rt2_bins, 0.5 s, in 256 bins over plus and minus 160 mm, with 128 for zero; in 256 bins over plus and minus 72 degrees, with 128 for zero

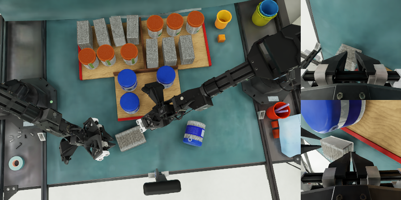R -142 27 42, -19 55 -81, 27 -77 -58, 0. L -185 163 41, -19 -51 -84, 87 30 -39, 18. Camera -236 12 930, 21 -1 -98, -10 -99 -1

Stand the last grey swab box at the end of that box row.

0 126 130 123 127 127 125 255 130 127 128 127 128 125 186
